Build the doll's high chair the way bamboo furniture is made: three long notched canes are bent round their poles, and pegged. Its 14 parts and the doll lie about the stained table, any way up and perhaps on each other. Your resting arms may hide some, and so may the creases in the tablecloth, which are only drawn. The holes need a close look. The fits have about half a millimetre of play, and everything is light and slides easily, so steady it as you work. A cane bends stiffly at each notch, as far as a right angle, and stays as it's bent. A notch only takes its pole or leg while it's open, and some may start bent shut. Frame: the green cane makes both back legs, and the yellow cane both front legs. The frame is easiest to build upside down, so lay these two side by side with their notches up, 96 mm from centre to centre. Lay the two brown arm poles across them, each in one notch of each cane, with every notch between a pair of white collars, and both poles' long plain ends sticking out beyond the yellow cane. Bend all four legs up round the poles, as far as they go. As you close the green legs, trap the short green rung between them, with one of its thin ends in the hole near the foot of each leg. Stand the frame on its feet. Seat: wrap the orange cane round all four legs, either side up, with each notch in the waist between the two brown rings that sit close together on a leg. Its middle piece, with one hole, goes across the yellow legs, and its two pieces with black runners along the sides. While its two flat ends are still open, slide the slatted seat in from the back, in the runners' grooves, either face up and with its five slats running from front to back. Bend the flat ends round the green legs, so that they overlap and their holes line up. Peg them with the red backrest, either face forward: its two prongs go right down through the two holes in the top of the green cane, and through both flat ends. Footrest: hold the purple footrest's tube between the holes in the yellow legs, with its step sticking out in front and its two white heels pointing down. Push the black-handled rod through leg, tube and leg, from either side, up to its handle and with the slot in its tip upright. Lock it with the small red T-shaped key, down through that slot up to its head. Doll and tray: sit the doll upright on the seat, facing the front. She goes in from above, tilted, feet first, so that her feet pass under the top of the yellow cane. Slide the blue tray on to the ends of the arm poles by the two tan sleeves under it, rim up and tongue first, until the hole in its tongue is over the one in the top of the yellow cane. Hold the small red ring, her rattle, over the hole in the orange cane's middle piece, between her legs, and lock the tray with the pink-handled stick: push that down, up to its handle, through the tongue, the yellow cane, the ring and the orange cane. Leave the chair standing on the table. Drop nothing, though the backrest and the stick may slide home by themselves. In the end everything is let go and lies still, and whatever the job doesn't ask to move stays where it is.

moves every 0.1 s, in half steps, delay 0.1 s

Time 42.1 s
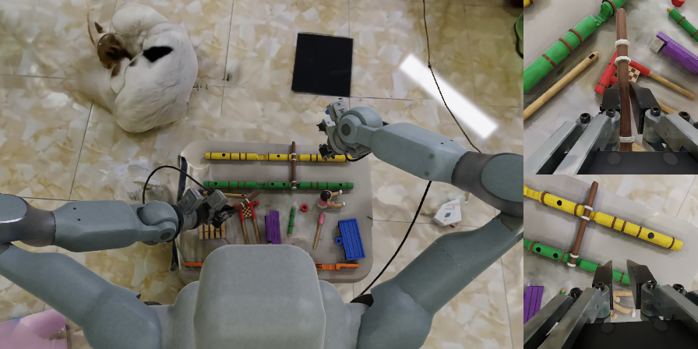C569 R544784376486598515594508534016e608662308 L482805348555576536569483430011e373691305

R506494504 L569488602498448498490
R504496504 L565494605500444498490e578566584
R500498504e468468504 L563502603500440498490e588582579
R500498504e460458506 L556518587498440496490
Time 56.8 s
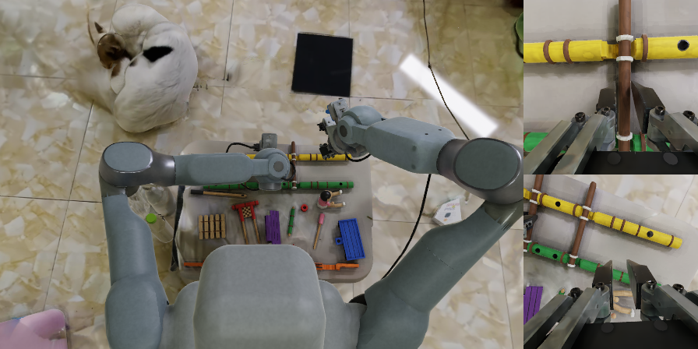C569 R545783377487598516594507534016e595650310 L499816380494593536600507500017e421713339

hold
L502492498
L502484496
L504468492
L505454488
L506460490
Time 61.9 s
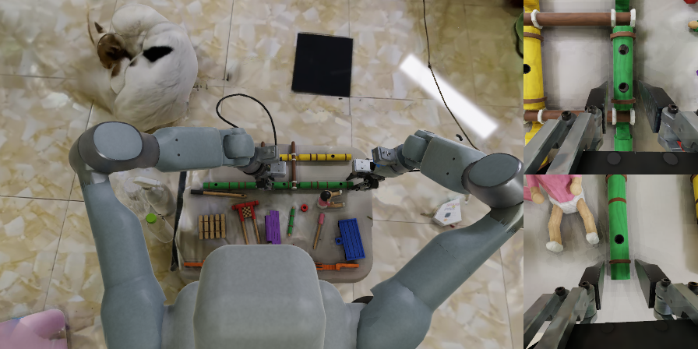C569 R566814363453588497500503600033e611676311 L508815366534594499500499400031e420684338

R494510502 L504512498
R498502502500502500478e506506496 L502506500500500500478
R500500502500502500478e506504494 L502502502500500498478
R500500500500500502484 L500502500500500498485
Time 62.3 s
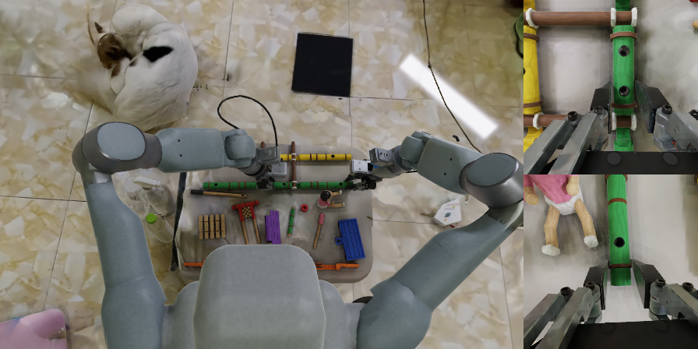C569 R565815363453588497500503600023e611677312 L508816366534594499500499400020e420685338

R498500500500500500489 L500502500500500500490
R500500500500500500489 L500502500500500500490
R500500500500500500489 L500502500500500500490
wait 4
R500498500
R498496500
R498486500
R498478500
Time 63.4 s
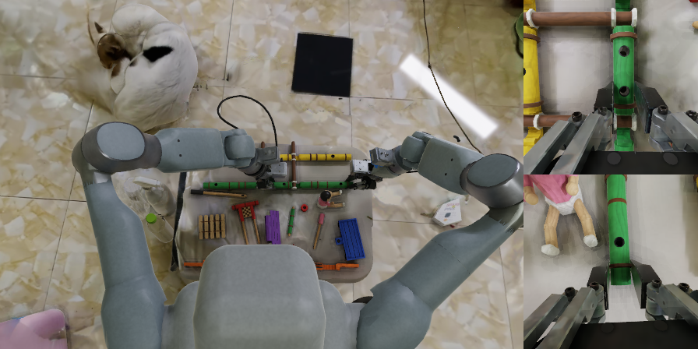C569 R565815363453588497500503600023e612676311 L508816366535594499500499400020e420685338

R494464500
R490456499
R484444501
R480438501
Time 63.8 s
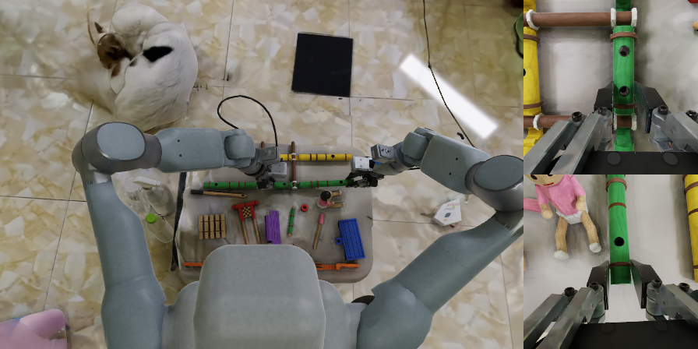C569 R564807363454589497500503600023e613672308 L508816366535594499500499400020e420685338

R472434503e516474465
R464432502e516476465
R456432502
R450432503
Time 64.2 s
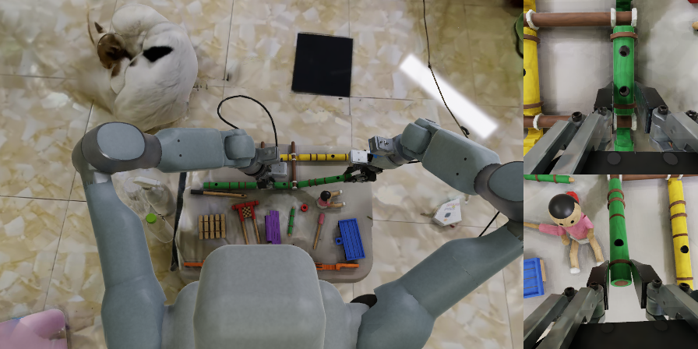C569 R559795363454589497501504600023e614667303 L508816366535594499500499400020e420685338

R442436503
R436440503
R432446501e494482494
R430452500e494488496
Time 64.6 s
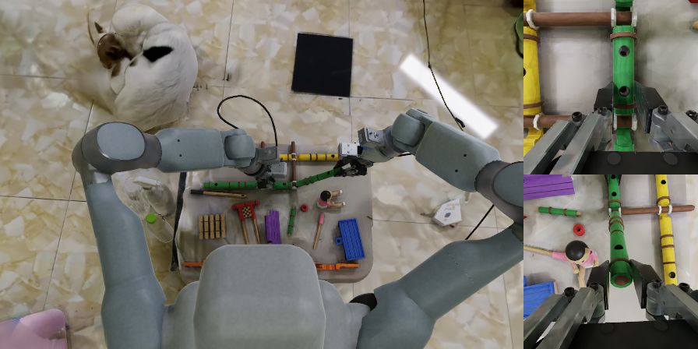C569 R549784364454589497501503600023e612661301 L508816366535594499500499400020e420685338

R426460500
R428468498
R434476499
R444484499
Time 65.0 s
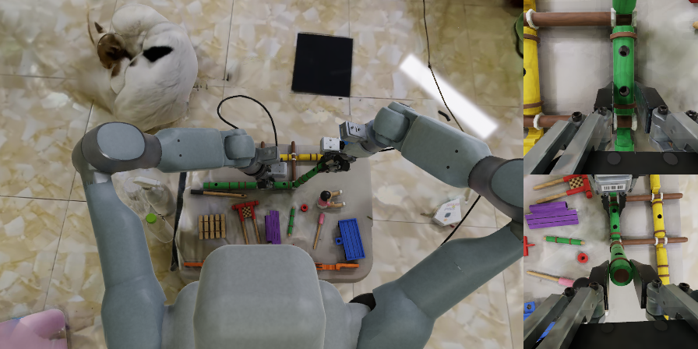C569 R536777364453588498501503600023e610659303 L508816366535594499500499400020e420685338

R458490498e496502510
R466494498500500496490e489500511
R468496498500500492490
R470496498501500490490
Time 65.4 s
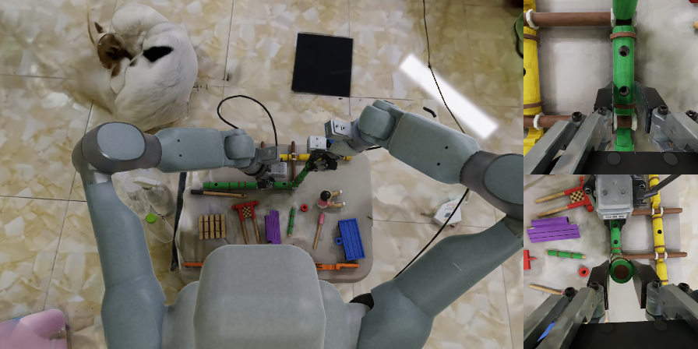C569 R529776364456590498501503600023e607658305 L508816366535594499500499400020e420685338

R478498499500500492490
R482498499500498492490
R484498497500500492490
R484498499500500492490
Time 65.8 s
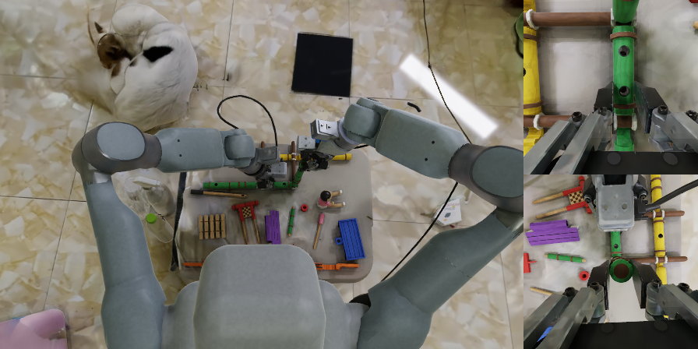C569 R525776364462592498501503600023e602655308 L508816366535594499500499400020e420685338

R486498499500500492490
R488498499500500494490
R490498499500500494490e492498508
R492498500
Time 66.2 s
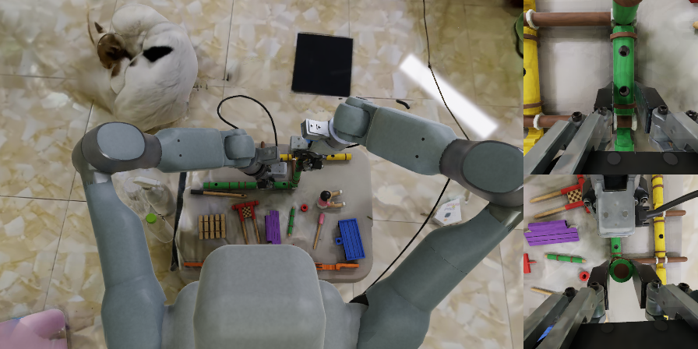C569 R523776364467594498501503600023e599654310 L508816366535594499500499400020e420685338

R496500500
R498498498
R498498498
R498498500
R498498500
R498498500
R498498500
R498498500
R498500500
R498500500 L500502500500500500514
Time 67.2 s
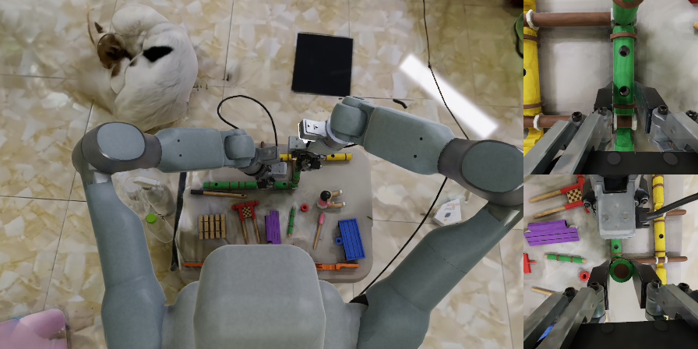C569 R523776364467594498501503600023e599654311 L508816366535594499500499400020e420685338

R498498500 L500502500500500500507
R498500498
hold
hold
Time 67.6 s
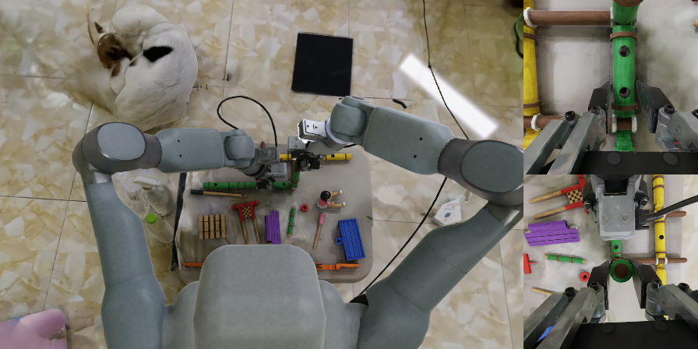C569 R523776364467594498501503600023e599654311 L508816366535594499500499400027e420685338

hold
L498488500
L494480500
L486460499
L482446499
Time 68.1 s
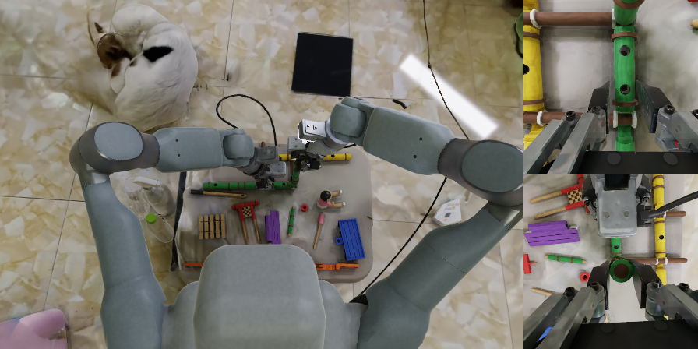C569 R523776364467594498501503600023e599654311 L506813365534594499500499400027e417683337

L444448501500500494500
L406460499501500490500
L374482498498498492500
L378492494498500494500
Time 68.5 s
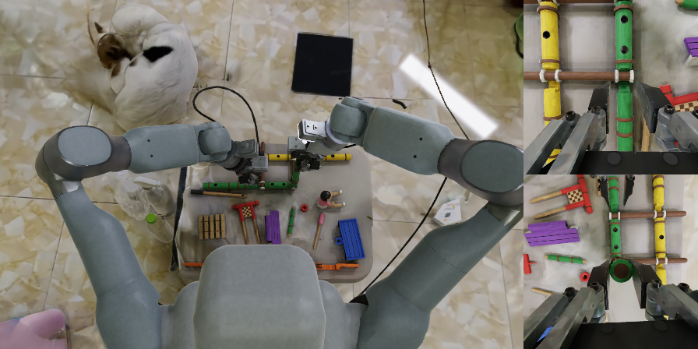C569 R523776364467594498501503600023e599654311 L490805366540592499499499400027e403677329

L376500496498498494505
L376504496498498494505e407518435
L380514498500498494506e413530436
L392520501500498492500
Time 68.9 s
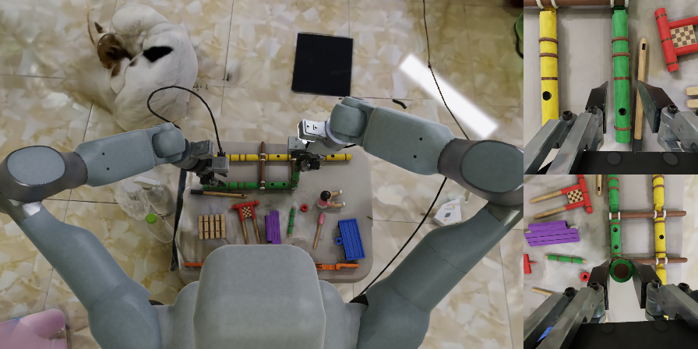C569 R523776364467594498501503600023e599654310 L465806366544590499499500400032e386678318

L424524498498498494500
L452528500498496494500
L484516497
L490508497
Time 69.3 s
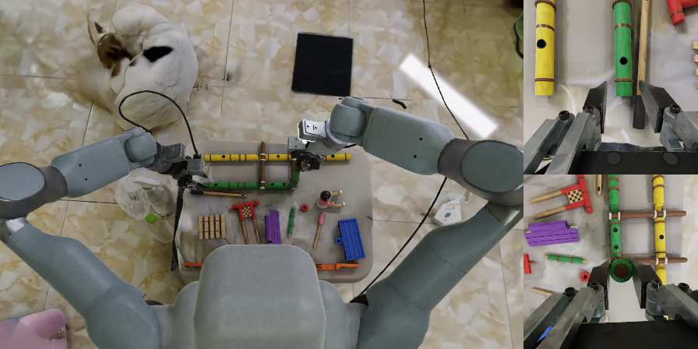C569 R523776364467594498501503600023e599654310 L454810366547588500501499400033e379682312

hold
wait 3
L506510498
L512518499
L514520497
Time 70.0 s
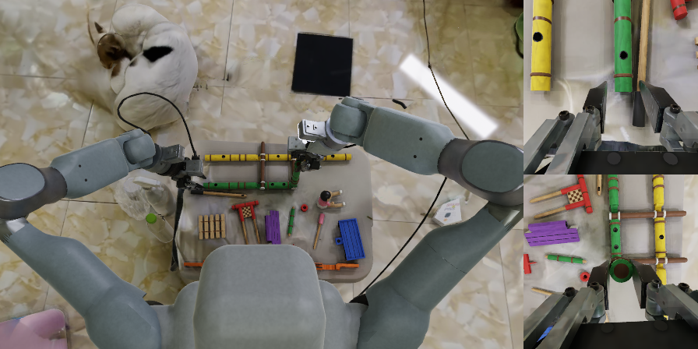C569 R523776364467594498501503600023e599654310 L454812366547588499500499400033e379683313

L512516499
L508514500
L508514500
L508512500
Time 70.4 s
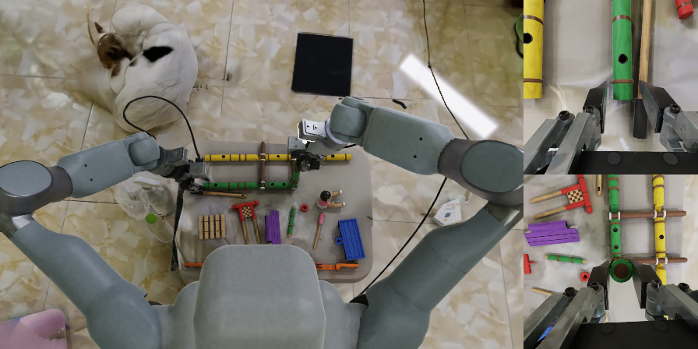C569 R523776364467594498501503600023e599654310 L456815366547588499500499400033e381685315

L510512501
L508508500
L504504500500500500477
L502500500500500500477
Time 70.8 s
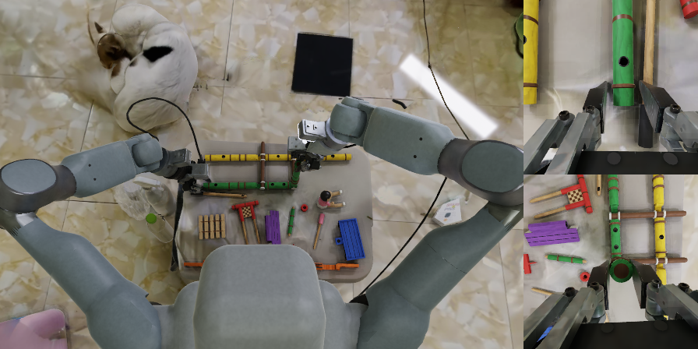C569 R523776364467594498501503600023e599654310 L457817366547588499500499400027e382686316

L502500500500500500485
L502500500500500500489
L502500500500500500489
L502500500500500500489
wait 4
L500498500
L500494500
L502488500
L502480500
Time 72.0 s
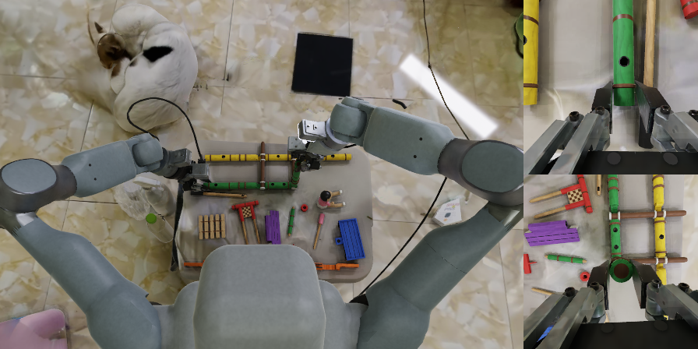C569 R523776364467594498501503600023e599654310 L457816366547588499500499400023e382685315

L504470500
L508460500
L512450501
L516444501
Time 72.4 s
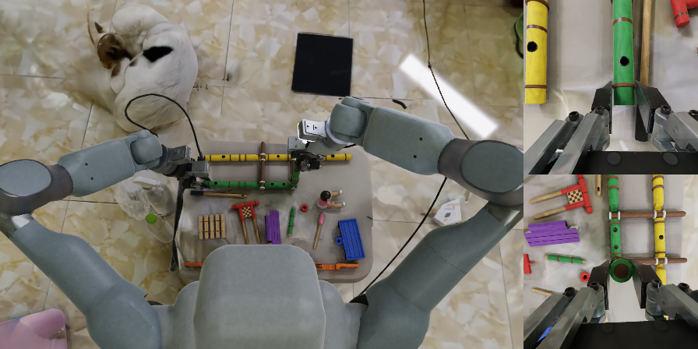C569 R523776364467594498501503600023e599654310 L458810366546589499501499400023e381682314

L524440501
L528438501
L534438502e493488486
L538438500e493492490
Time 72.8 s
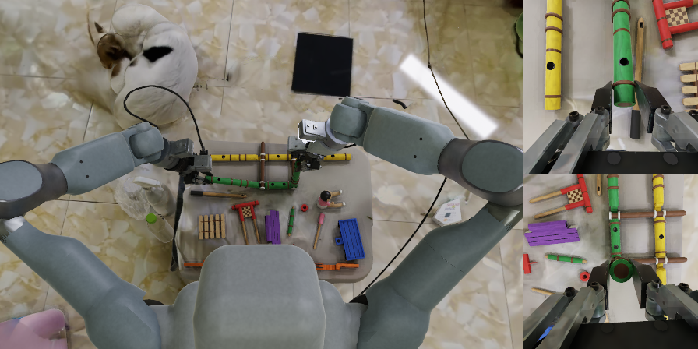C569 R523776364467594498501503600023e599654310 L462799366546589499501498400023e380677312

L544440500
L548442500
L550448501
L552452501
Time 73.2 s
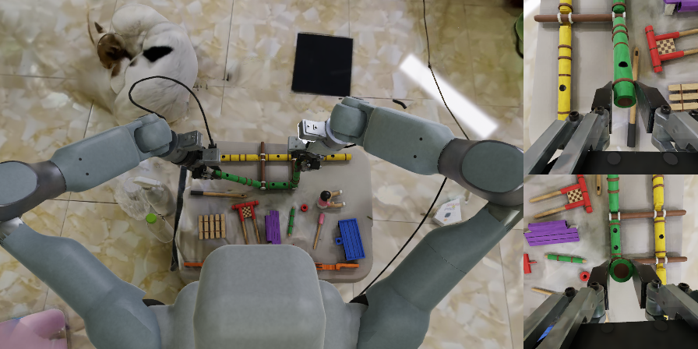C569 R523776364467594498501503600023e599654310 L470789366547589499501498400023e381675311

L552458501
L554462501
L552470499e515498515
L544476498e515500515
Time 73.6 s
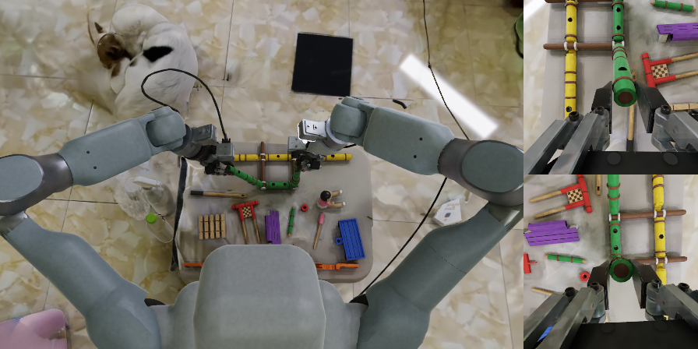C569 R523776364467594498501503600023e599654310 L480782366546589499501499400023e385672314

L532484500
L528488499
L524490499
L522492499
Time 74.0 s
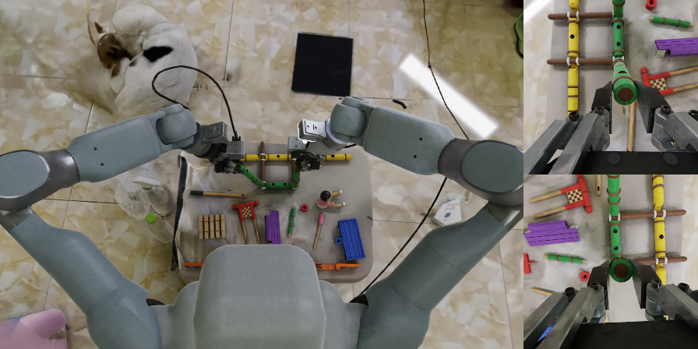C569 R523776364467594498501503600023e599654310 L485780366547588499501499400023e387671316

L516494499
L516494499
L516494499e518484507
L518494499e520482509
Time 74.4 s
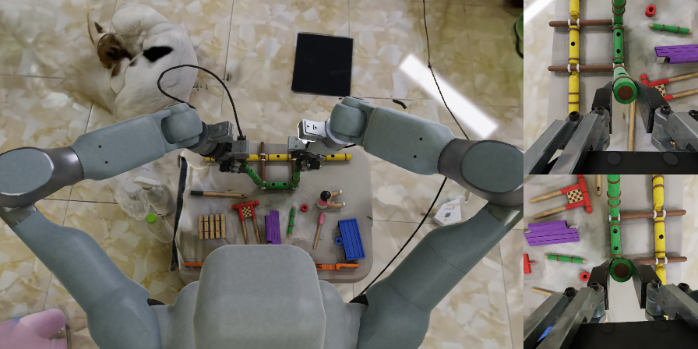C569 R523776364467594498501503600023e599654310 L489779366547588499501499400023e389670317

L508498498
L504498500
L506498500
L504498498
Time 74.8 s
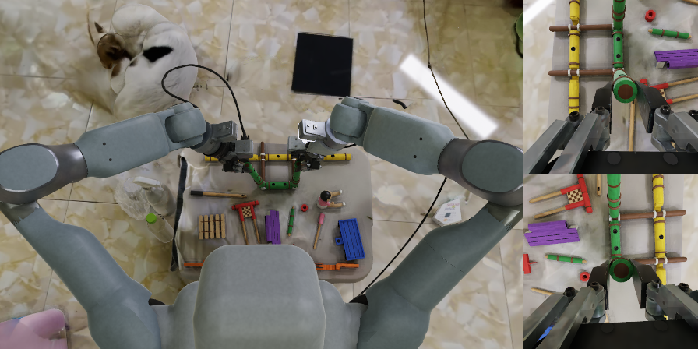C569 R523776364467594498501503600023e599654310 L490778366547588499500499400023e391669318

Le506490500
Le506492500
hold
hold
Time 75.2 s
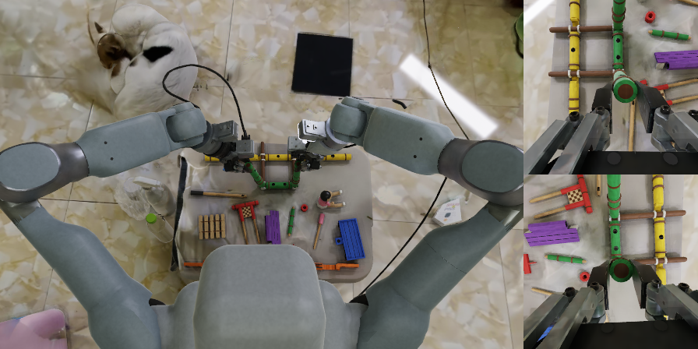C569 R523776364467594498501503600023e599654310 L490778366547588499501499400023e392668318

R500500500500500500514 L500498500500500500514
R500500500500500500512 L500498500500500500512
R502500500500500500509 L500500500500502500509
hold
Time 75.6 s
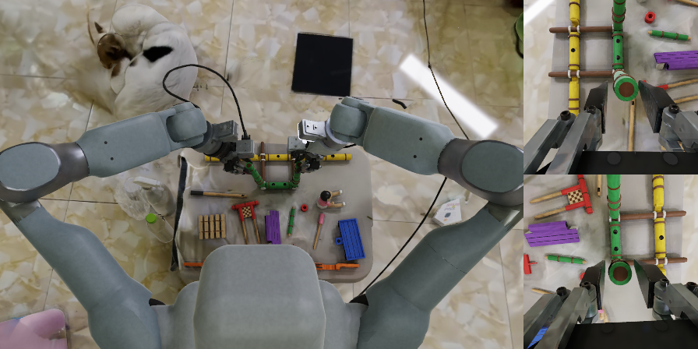C569 R522776364467594498501503600033e599654310 L491778365547588499500499400033e392668318

hold
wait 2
R506492500 L494492502
R508484500 L490484501
R512464505 L482466503
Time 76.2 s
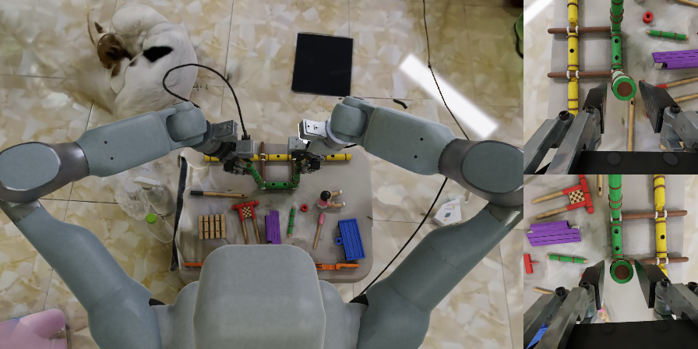C569 R523775363467594497501503600033e599653309 L490777366547588499499499400033e391667317

R518452505 L476456501
R516458507 L480462503
R512470507 L486476501
R508484504 L492490498
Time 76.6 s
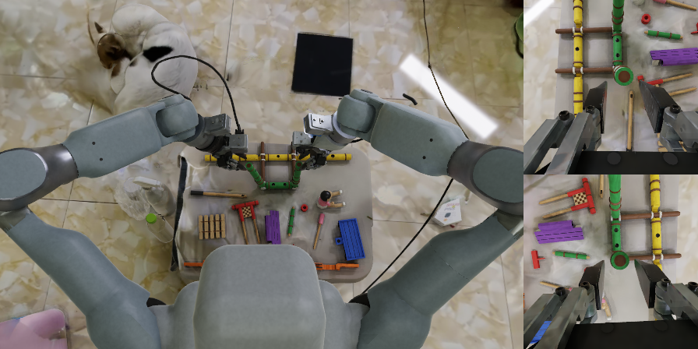C569 R525767363467594497501503600033e600650306 L486770366547588499500499400033e389664314

R504494504 L496496498e504488496
R504498504 Le506490498
R504498502
R504498502
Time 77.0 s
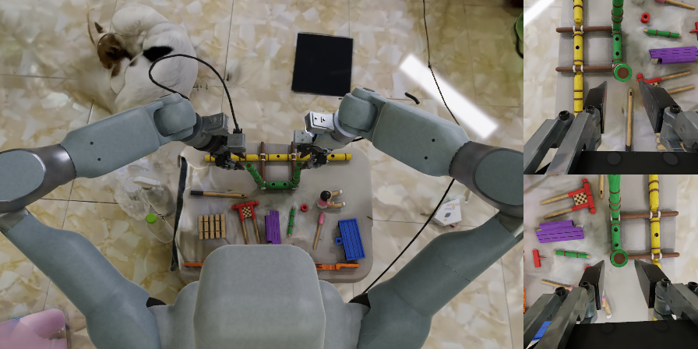C569 R526767363467594497501503600033e600650305 L486769366547588499500499400033e388663312

R502498502
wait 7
R500496500502490498500 L496492502500498492500
R500494498504482496500 L490484501499498482500
R497490488506464492500 L458488500498498462500
R495486478508448490500 L430500500499500448500
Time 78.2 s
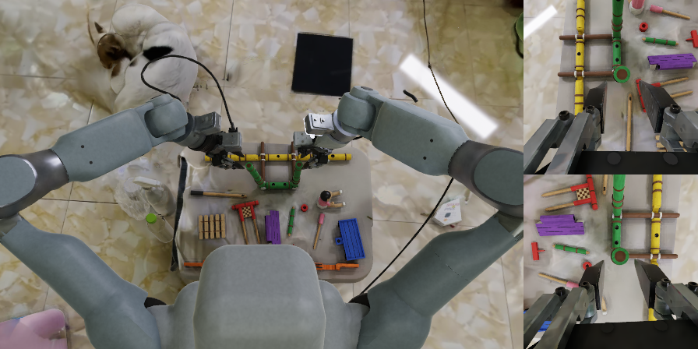C569 R527766362471596495486500599033e599648305 L484765365561580499498500400033e383669309

R490494461511440489500 L464552502497496450500
R487504447511438489500e492496502 L522590501498496456500e481604517
R484522429509438488494e496504508 L553592491496498470500e508588542
R480538425507438488494 L554578497495498484500
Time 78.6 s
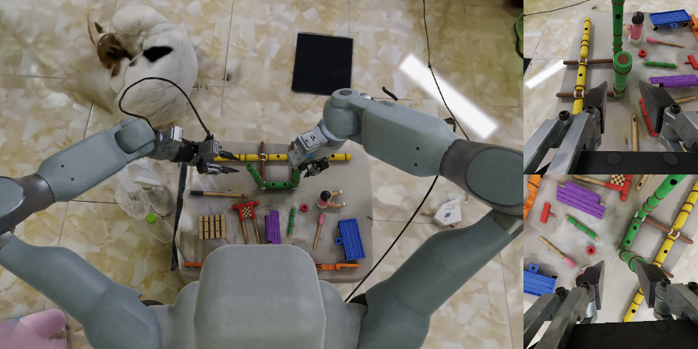C569 R526767353482598494444495583032e594646307 L484779366582557500500499400033e374685307

R482566421507438486493 L548542500499500490500
R482584425509436488500 L528528501
R488604429505440488500e467538560 L510514503
R491618437503446488500e462556572 L504504500
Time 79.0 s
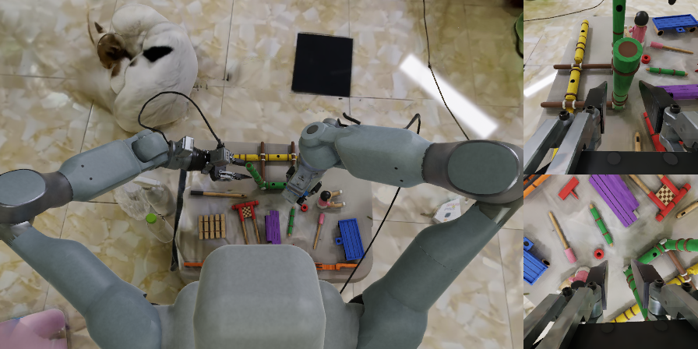C569 R524782342495600497413497549025e588648314 L492785365585553499500498400033e377691312

R490622451502454492500
R494618464502460492500
R501588476500474492500
R501560486498484496500e486552535
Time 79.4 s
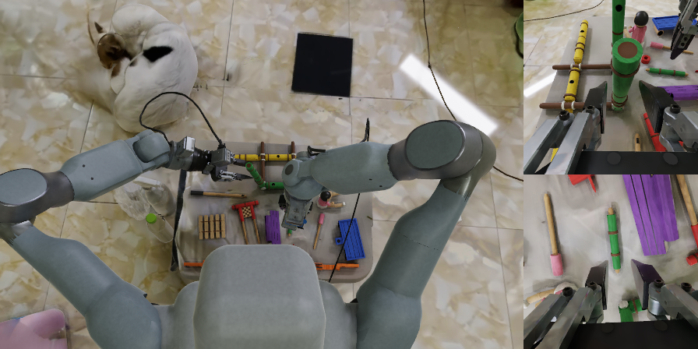C569 R522804335501600500402501522025e580658326 L492785365585553499500498400033e378691312

R500528498500492498500e505534516
R498512496
R498502500
hold
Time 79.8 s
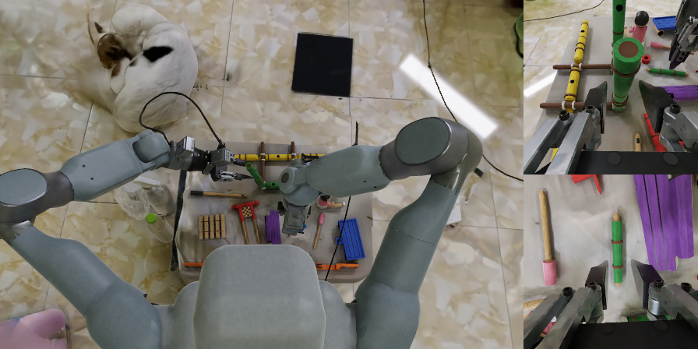C569 R522808335502600500402502518025e578663329 L492785365585553499500498400033e378691312

hold
R500514498500502500494
R500524498498500500494
R502526496
R502522500
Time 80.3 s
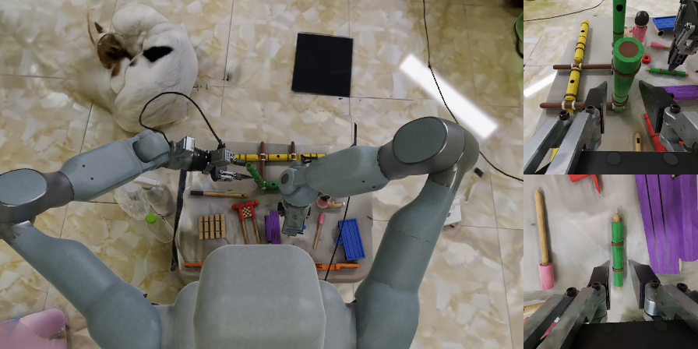C569 R522811335502600499402502518020e578665330 L492785365585553499500498400033e378691312

R500514498e508522506
R500512498e510522506
R498514498
R500516500
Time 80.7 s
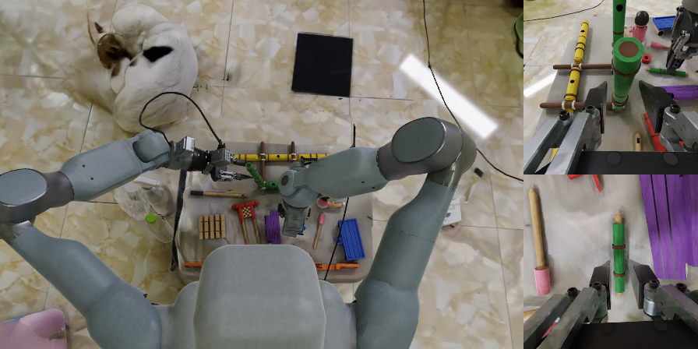C569 R523813335502600499402502518020e579669331 L492785365585553499500498400033e378691312

R500516500
R500512500
R500508498500502498486e506514504
R500504500500500498486e508512502
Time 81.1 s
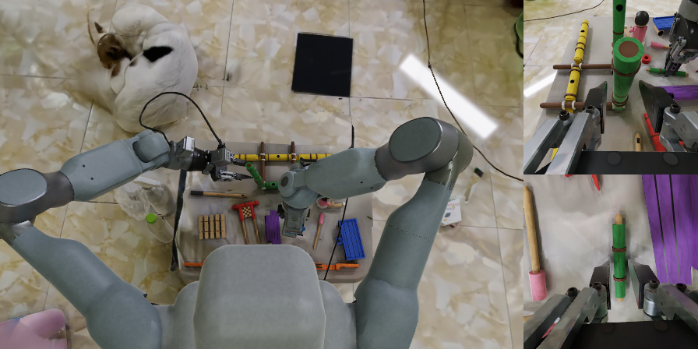C569 R523815335503600500402503518014e579670332 L492785365585553499500498400033e378691312

R498502498500500500492
R498502498500500502495
R500502498500500500495
R500502496498500500495
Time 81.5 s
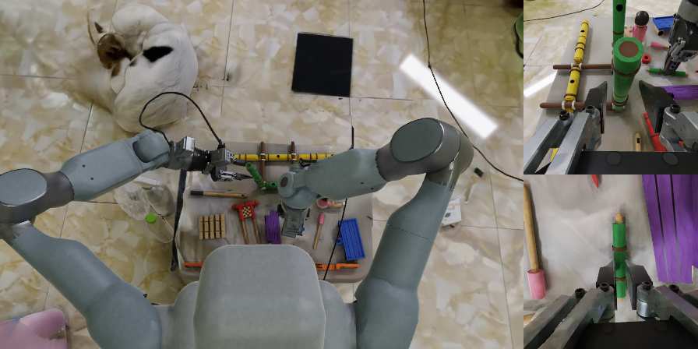C569 R523815336502600500402502518011e580672332 L492785365585553499500498400033e378691312

R500502496
hold
hold
hold
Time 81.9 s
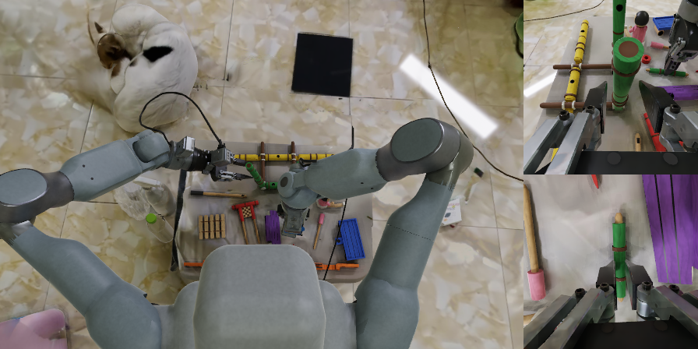C569 R523816335502600500402502518011e580671332 L492785365585553499500498400033e378691312

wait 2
R500492498
R500484498
R498460504502496500490
R498442508502492500490
R489430525502468502490
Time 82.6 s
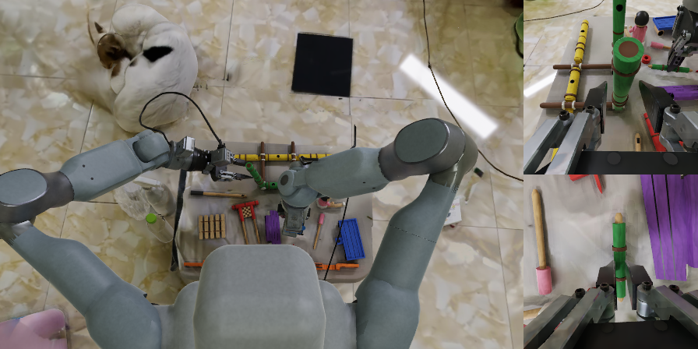C569 R523809335503600499401503516011e581667330 L492785365585553499500498400033e378691312

R482426541502444502490e507460476
R479416557504438500490e509462476
R475410561504440502490
R475404565504440502490
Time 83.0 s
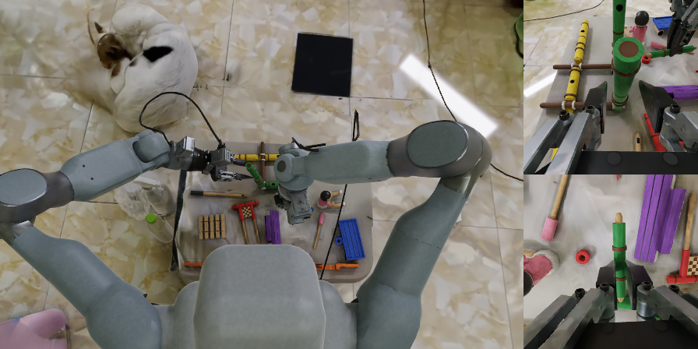C569 R519794343502600499404502471011e581659325 L492785365585553499500498400033e378691312

R475402565504440502490
R475404563504440502490
R475408559504440502490
R495410560504432496490e318350411
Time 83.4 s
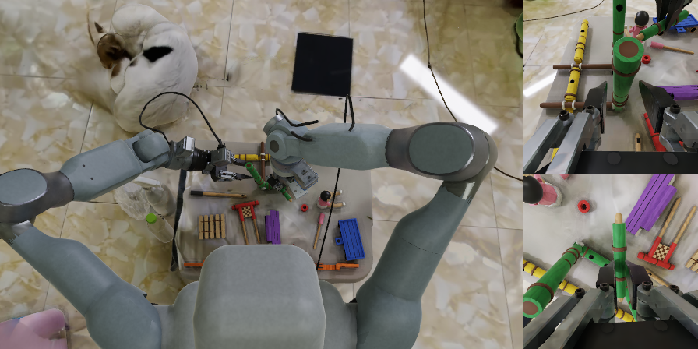C569 R512778353498600500424499435011e573647319 L492785365585553499500498400033e378691312

R505408564504426494490e383406430
R505420556502420494490e448456461
R502438548502422496490e485486485
R494474534502428498490
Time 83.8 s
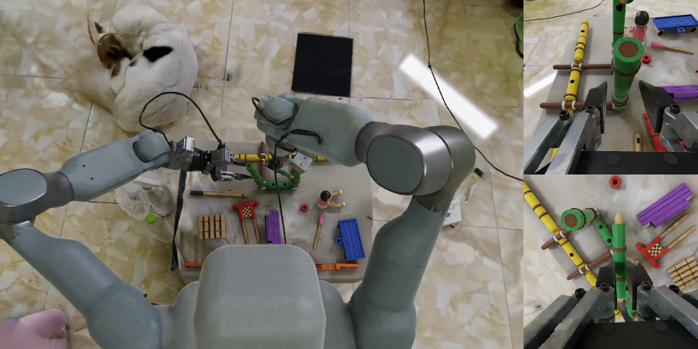C569 R511766363499600501465501406011e558634312 L492785365585553499500498400033e378691312

R489502521502440500490
R492518506498460500490
R498520500498474500490
R500512500500488500490e515514513
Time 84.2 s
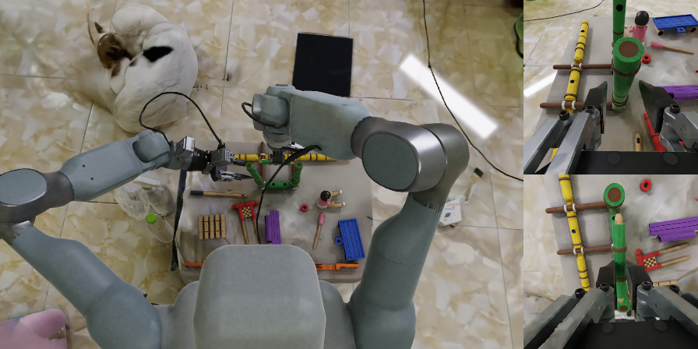C569 R509767366499600502498502400011e557635314 L492785365585553499500498400033e378691312

R500504498e518510509
R496500498
hold
hold
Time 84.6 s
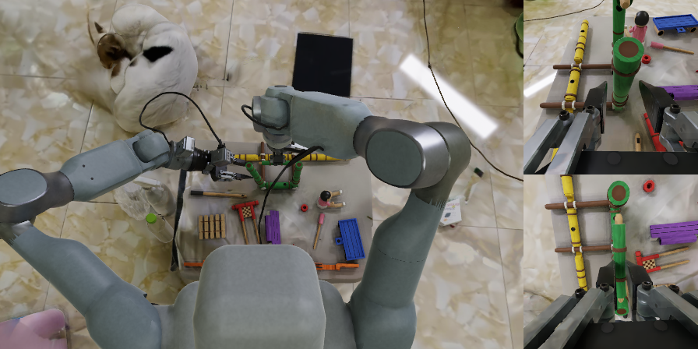C569 R509768366499600502499502400011e559637315 L492785365585553499500498400033e378691313

hold
R502516498 L514508501
R502532498 L530518502
R502526494 L524514497
R502524496e515518515 L516510497
